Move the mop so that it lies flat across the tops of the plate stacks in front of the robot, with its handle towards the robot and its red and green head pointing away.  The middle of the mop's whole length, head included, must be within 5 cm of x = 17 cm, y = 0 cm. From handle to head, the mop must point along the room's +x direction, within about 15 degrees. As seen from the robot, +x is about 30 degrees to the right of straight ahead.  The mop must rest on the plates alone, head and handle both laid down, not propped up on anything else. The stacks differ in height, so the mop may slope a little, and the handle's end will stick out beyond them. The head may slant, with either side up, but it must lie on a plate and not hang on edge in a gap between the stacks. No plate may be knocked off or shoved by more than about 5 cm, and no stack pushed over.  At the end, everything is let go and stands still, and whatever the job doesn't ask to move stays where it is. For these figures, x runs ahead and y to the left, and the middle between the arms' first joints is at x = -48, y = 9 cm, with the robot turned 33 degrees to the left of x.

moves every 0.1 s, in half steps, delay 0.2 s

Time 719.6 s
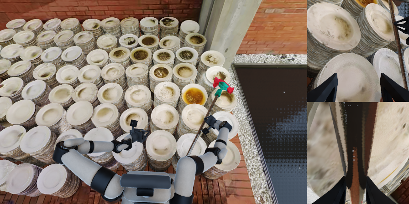C557 R602808409472573563432439541022e579736317 L487768368564550558576450459050e404684309

R498506496 L494516490494498502500
R496506496 L494518490494498504500
R496508496 L492518490494498504500
R496504496498498500515 L494518490494498504500
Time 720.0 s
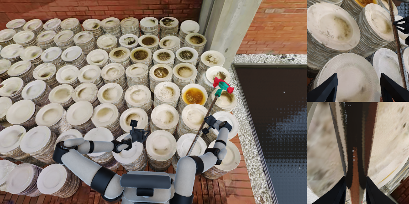C557 R601808409472573563432439541022e579737317 L487768368564549558576450459050e404684309

R498500496498498500515 L494518490494498504500
R496500496498500500514 L494518490494500504500
R498508494e504510490 L492518490494500502500
R501504480496498500506 L492516490
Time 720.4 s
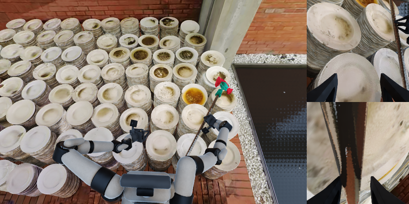C557 R602806411472571564433438540036e580737315 L487768368564550559576450459050e404684309

R499496470494498500506 L494516490494498502500
R510476452490498498508 L494518490494498504500
R521460437490500498506 L494518490494498504500
R523444439492500496500 L494518490494498504500
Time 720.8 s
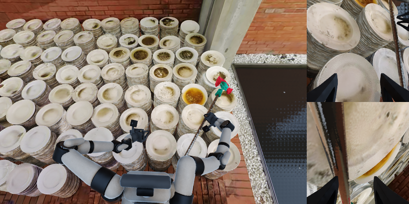C557 R601799410471570566433436538042e585738309 L487768368564550558576450459050e404684309

R519446441490498496500 L492518490494500504500
R508486458490498498500 L492518490494500502500
R501520476490498498500 L494516490
R493536482490498500500 L494516490494498504500
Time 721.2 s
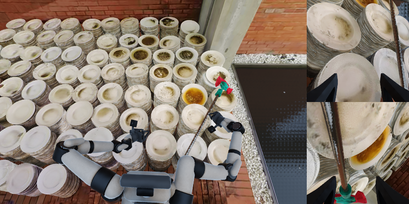C557 R606783403472570566433437538046e593737297 L487768368564550558576450459050e404684309

R491534484492498500500 L494518490494498504500
R497526486492500500500 L494518490494498504500
R497528486492500498500 L494516490494498502500
R497526486492500498500 L492518490494498502500
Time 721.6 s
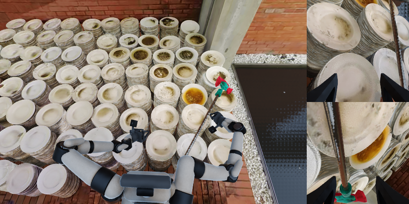C557 R606783402472570565432437539046e593736295 L487768368564550558576450459050e404684309

R497528486492500500500 L494518490494500504500
R493526486494498500500 L494518490494500504500
R495524488494498500500 L494516490494498502500
R495524486494498500500 L494516490494498502500
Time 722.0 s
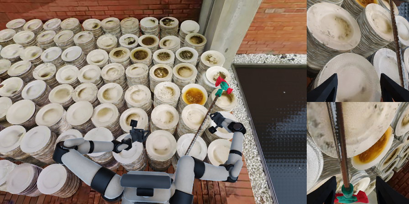C557 R606784401473571565432438539046e593736295 L487768368564550558576450459050e404684309

R495522488494500500500 L494518490494500504500
R495524488494500500500 L494518490494500504500
R495526488494498500500 L494516490
R497524488494498500500 L494516490
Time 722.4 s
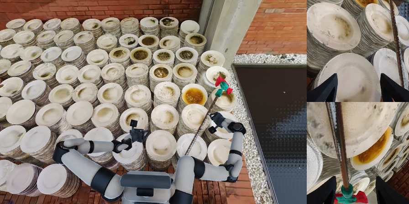C557 R606784401472571565432438539046e593736295 L487768368564550558576450459050e404684309

R497522488494500500500 L494516490
R497522488494500500500 L494518490
R495524486492500500500 L494518490494500502500
R497524488492500500500 L496512492
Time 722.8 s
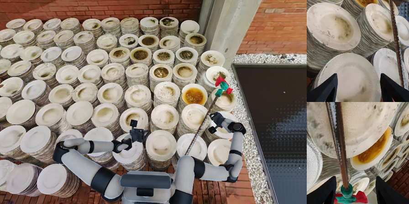C557 R606784401472571565432438539046e593736295 L487768368564550558576450459050e404684309

R497524488494498500500 L496514492
R495524488494498500500 L496514492
R497522488494500500500 L496514490
R497524488494500500500 L496514490
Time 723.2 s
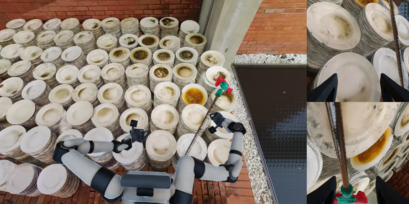C557 R606783402472571565432438539046e593736295 L487768368564550558576450459050e404684309

R497526486492500500500 L496514492
R495524486492500500500 L496514492
R495524488494500500500 L496514490
R497524488494498500500 L496514490
R497524488494498500500 L496514492
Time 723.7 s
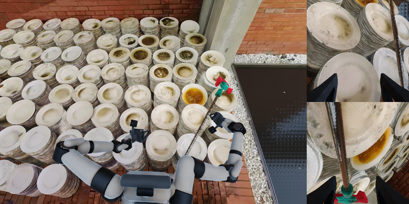C557 R606784401472571565433438540046e593736295 L487768368564550558576450459050e404684309

R495522488494500500500 L496514492
R495522488494500500500 L496514492
R495526486492498500500 L498508494
R495526488494498498500 L498506496
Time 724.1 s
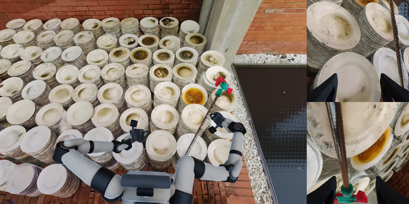C557 R606784401472571565433437539046e593736295 L487768368564550558576450459050e404684309

R497522488494500500500 L498506496
R497524486494500500500 L498506496
R495524488494498500500 L498506496
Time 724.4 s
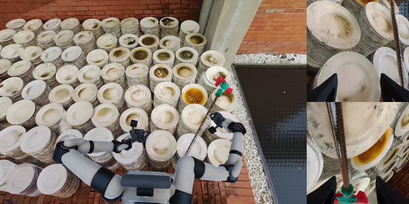C557 R606784401472571565432438539046e593736295 L487768368564551558576450459050e404684309

done
